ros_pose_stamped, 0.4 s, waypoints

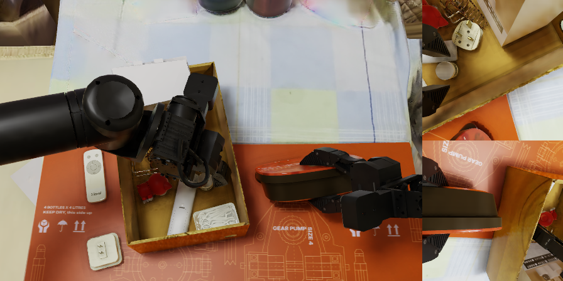R 382 -164 65, 29 56 -78, 89 15 44, 57. L 388 33 57, -1 -5 -100, -27 -96 5, 43. Camera 152 -5 851, 36 3 -93, 2 -100 -3
right_pose: {position: {x: 0.3824, y: -0.1639, z: 0.0654}, orientation: {x: -0.563, y: -0.757, z: -0.328, w: 0.053}}
right_gripper: {position: 0.0567}
left_pose: {position: {x: 0.3882, y: 0.0332, z: 0.0570}, orientation: {x: 0.991, y: -0.135, z: 0.000, w: 0.026}}
left_gripper: {position: 0.0426}

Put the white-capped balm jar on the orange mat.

right_gripper: {position: 0.0158}
left_pose: {position: {x: 0.3874, y: 0.0312, z: 0.0363}, orientation: {x: 0.991, y: -0.135, z: -0.001, w: 0.025}}
left_gripper: {position: 0.0435}
